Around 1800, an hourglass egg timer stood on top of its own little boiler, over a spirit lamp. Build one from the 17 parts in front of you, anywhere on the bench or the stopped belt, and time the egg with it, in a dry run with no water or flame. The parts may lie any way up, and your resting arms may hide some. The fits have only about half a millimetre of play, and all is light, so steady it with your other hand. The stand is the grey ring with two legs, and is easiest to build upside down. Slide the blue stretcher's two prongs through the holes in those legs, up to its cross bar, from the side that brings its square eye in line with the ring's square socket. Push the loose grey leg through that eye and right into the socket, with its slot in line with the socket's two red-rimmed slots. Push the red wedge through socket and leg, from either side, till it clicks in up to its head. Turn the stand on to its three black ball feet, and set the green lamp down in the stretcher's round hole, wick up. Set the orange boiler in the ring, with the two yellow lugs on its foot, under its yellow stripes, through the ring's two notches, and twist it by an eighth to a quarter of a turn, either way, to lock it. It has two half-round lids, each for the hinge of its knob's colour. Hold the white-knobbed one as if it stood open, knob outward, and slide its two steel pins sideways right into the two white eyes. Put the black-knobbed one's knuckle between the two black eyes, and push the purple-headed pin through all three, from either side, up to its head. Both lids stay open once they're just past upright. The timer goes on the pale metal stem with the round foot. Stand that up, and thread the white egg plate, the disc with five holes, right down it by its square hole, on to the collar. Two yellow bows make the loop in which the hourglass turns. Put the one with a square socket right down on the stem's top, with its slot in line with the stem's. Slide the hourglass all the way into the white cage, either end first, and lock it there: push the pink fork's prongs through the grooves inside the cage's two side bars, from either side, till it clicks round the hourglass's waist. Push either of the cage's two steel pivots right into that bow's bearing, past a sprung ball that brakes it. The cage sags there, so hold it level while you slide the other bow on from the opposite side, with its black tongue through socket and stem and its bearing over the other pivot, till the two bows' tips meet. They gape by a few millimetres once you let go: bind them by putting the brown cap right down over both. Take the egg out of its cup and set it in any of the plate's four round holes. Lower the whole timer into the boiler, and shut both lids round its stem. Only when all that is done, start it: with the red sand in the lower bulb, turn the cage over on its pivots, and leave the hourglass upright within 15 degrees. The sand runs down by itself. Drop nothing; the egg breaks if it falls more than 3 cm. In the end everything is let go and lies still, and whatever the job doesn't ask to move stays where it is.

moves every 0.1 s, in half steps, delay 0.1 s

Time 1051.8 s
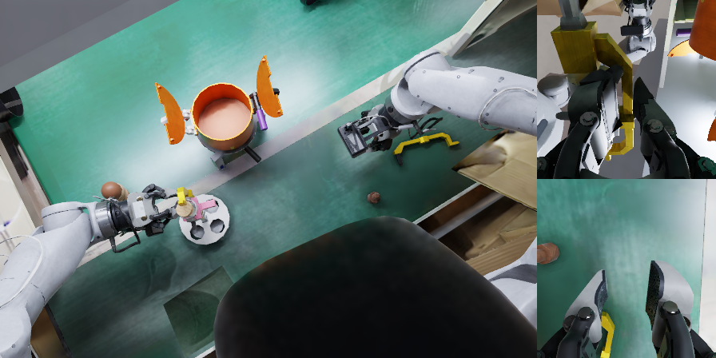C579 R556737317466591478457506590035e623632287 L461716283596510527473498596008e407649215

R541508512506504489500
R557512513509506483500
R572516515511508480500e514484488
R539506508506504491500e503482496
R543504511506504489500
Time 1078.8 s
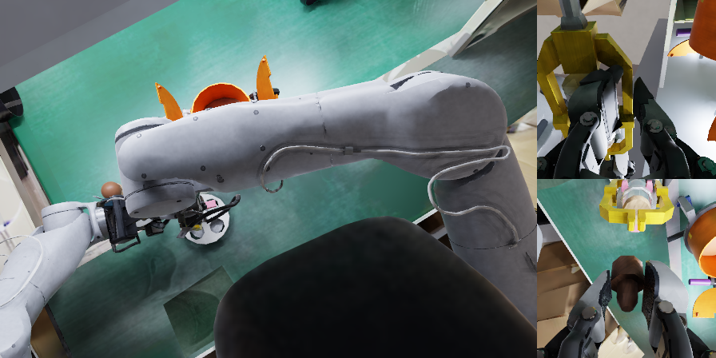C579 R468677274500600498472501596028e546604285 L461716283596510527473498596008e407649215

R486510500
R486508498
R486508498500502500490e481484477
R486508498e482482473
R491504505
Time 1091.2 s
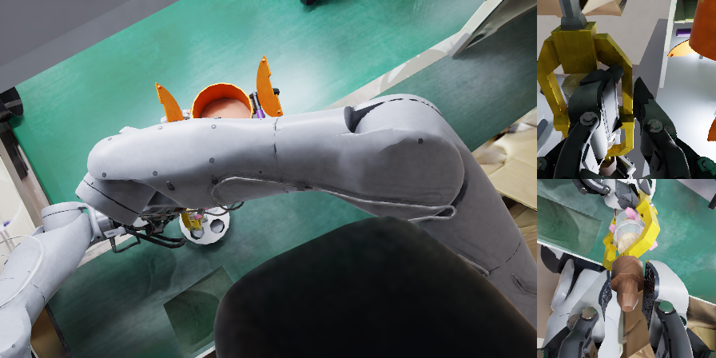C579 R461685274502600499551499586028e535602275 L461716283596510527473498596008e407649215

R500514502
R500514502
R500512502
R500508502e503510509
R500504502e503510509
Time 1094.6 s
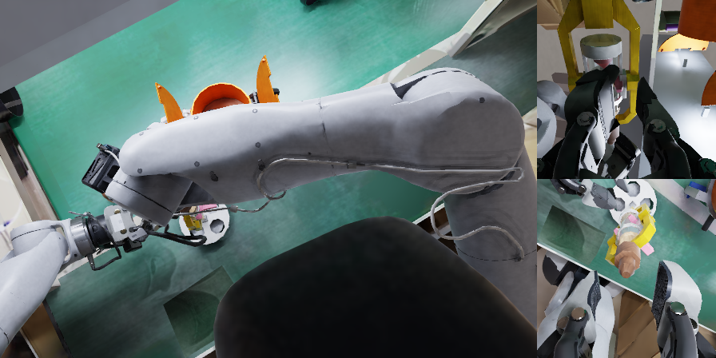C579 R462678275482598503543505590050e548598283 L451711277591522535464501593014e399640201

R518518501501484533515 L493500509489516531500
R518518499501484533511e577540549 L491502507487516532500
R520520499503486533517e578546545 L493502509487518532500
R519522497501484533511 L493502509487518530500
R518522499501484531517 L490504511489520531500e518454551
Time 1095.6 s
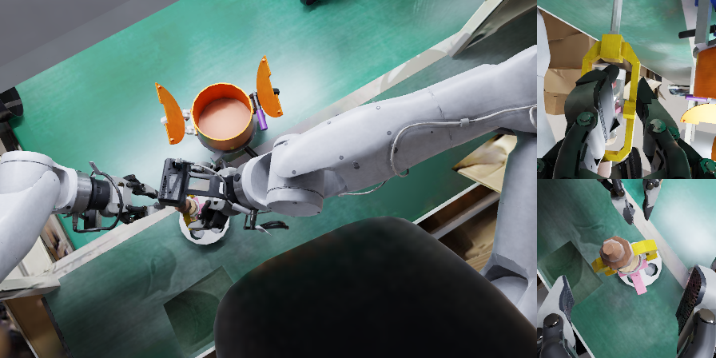C579 R467686276428569496507513599097e584616298 L446714279569572496494511599014e405621218

R520526499501486531500e558560503 L480516509500528528507e546466556
R520528501499488530500 L478518511504528529507e543470547
R518526503501486531500 L474518508512526526512
R520528503501486531500 L474518508519526523508
R519526507501488531500 L475516504523522518511
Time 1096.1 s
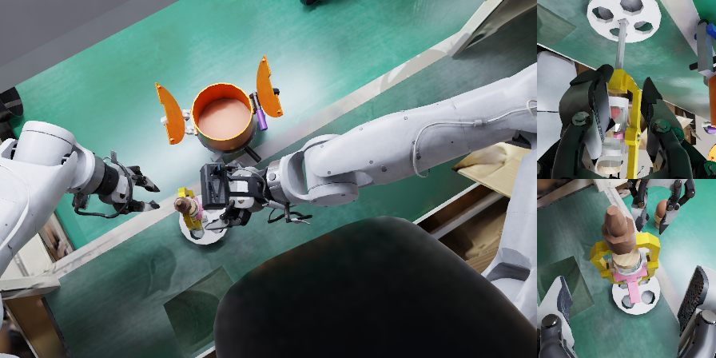C579 R470690276411544486488508599099e596628299 L441719282548587486515507599024e414614228

R519528505501488531500 L477514502528520517508e504466490
R517528505503486531500 L472512500528518517511e497464481
R517530505503486531500 L468510495527518519507
R511522506499494516500e507538495 L470510495530516517510
R506516503e507520497 L471508493528516517507
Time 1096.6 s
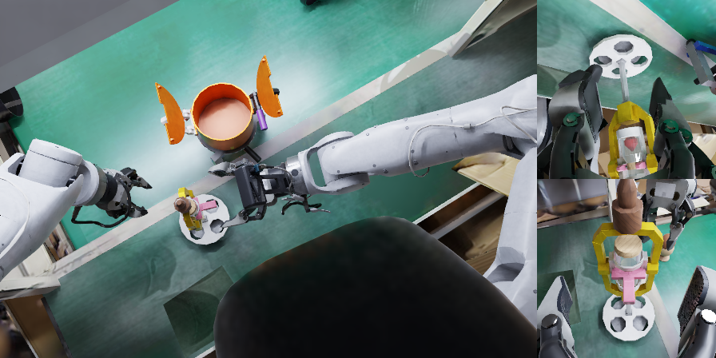C579 R474695277405518475475500597099e600639298 L434723283531595503533486593040e413608224

L471506493525516518510
L469504493525516520507
L471504491525520522509
L471502489523520522506
L473502490521520522509e483498467
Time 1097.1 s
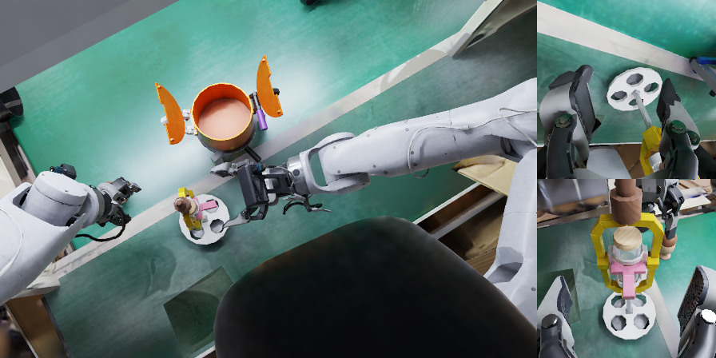C579 R474696278405518475475500597099e601641298 L426725282515596522552473581054e409604216

L471504491519520523506e485502469
L475504492519522523508
L479502493519522521505
L489502494510512512500
L489504494509510509500
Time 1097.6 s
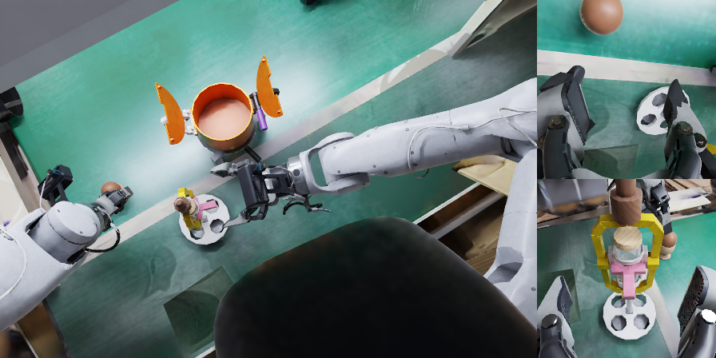C579 R474696277405518475475500597099e601641298 L419726281501593537571474565064e406604210

L486502498512514514500
L487504492510514514500
L495502495507508507500
L494502497507508507500
L492502499511512510500
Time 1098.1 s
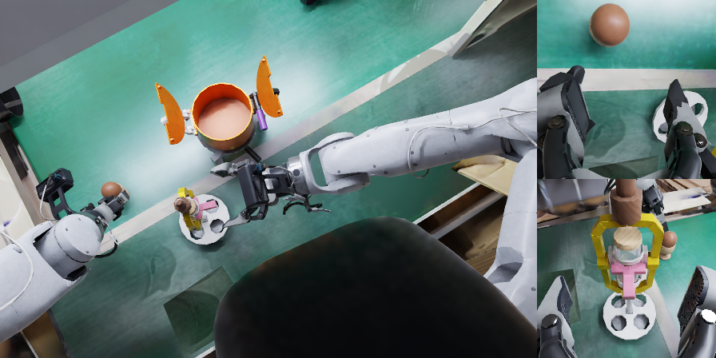C579 R474696277405518475475500597099e601641298 L416727280496590544580476555064e406604209

L488504496512514512500e492510487
L493506495509510509500e492510487
L499506494
L501502494
hold
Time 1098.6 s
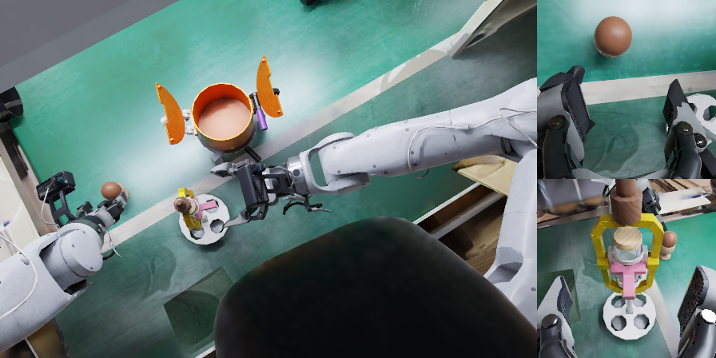C579 R474696277405518475475500597099e601641298 L414727280493586551586479546064e405605208

hold
hold
hold
L494502501509510507500
L488506500520520517500
L487516492521522520500
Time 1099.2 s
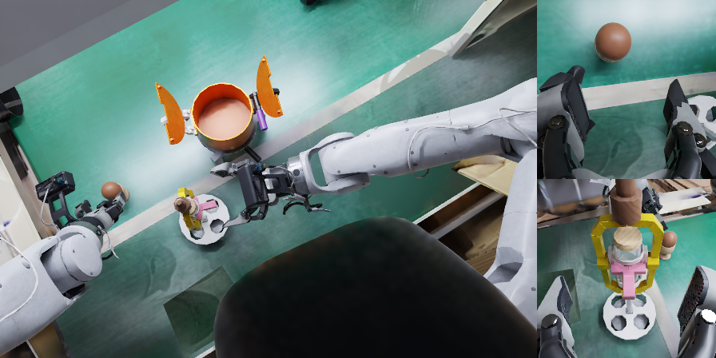C579 R474696277405518475475500597099e601641298 L413727281492582556589480541064e404606207

L490520488520522517500
L489518492522522518500
L487518494523520518500
L491514493513510510500e489528492
L493516491511508508500e489528490
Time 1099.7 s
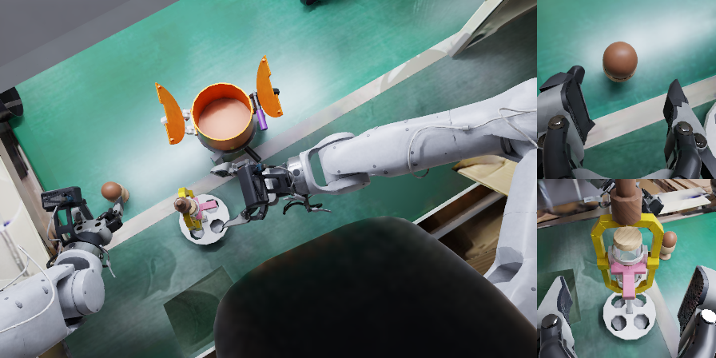C579 R474696277405518475475500597099e601641298 L410729281493568573598490520064e402612208

L492508501519512511500
L491514494515512510500
L491516494515512510500
L492514497519512511500
L493514495517510511500
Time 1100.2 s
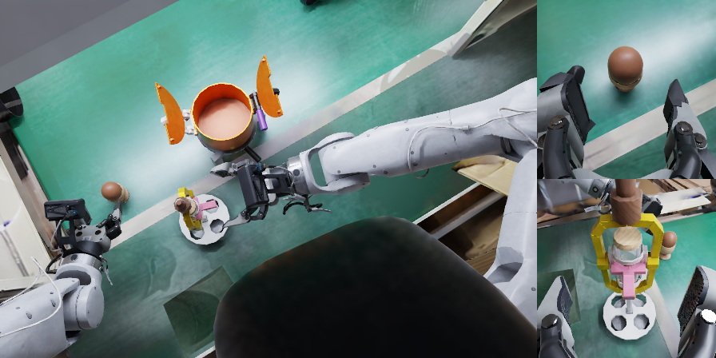C579 R474696277405518475475500597099e601641298 L409731281495555584600497508064e401619207

L495512495507506505500
L498506498
hold
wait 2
R477504494 L499514520
R459508489 L498524536
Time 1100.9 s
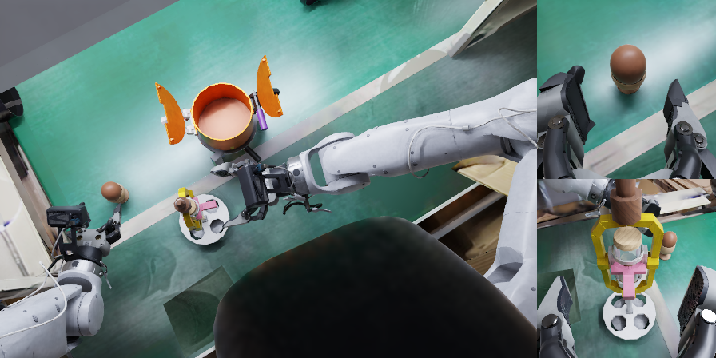C579 R474696278405518475475500597099e600641298 L408733281497550586600500504065e401624208

R456508483 L501524535
R464508486 L502522527
R469506489 L501520522
R475504490 L501518518
R479504491 L500516514
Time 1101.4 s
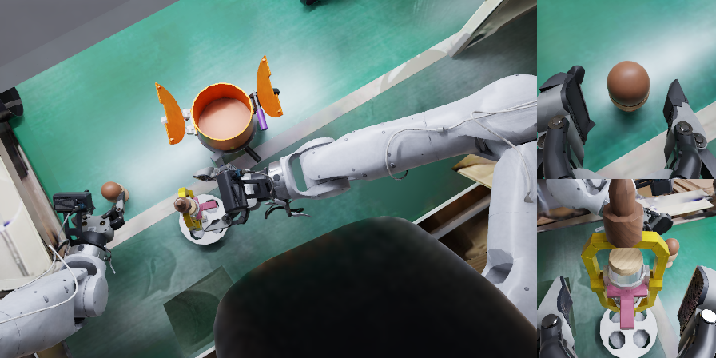C579 R465697275405518475475500597099e592644299 L408738288497550587600500504065e403629214

R483504493 L500512510
R488502496e494512499 L501508508
R488502496e494512499 L501508508
R488502496 L501510508e500514498
R486504496 L501510508e500514498
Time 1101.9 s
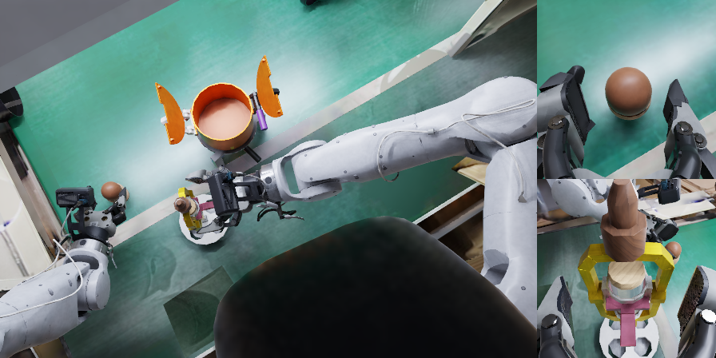C579 R462698274405518475475500597099e589646299 L408740291497550586600500504065e404631215

R488502496 L497508508
R492502497500500500460 L497504504502498502471
R496500497500500500460 L502502500502500500471
R498500498500500500473 L502502498500500500481
R498500498500500500482 L502504498498500500494
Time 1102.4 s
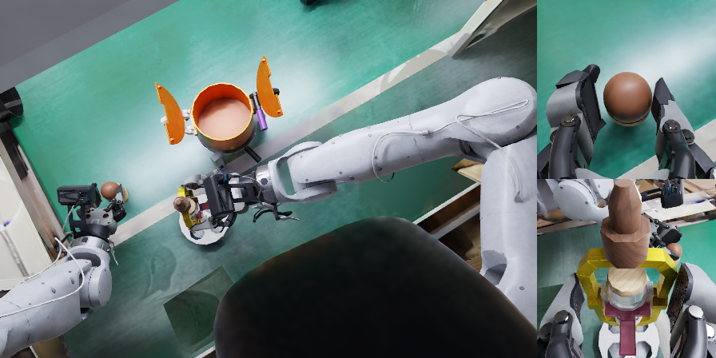C579 R460698274405518475475500597078e588646300 L408741292496549587600500504042e404633215

R498500498500500500482 L500504498498500500494
R498500498500500500482 L500504498500500500494
L500504498500500500504
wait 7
L500492498
L500480500
L498472502
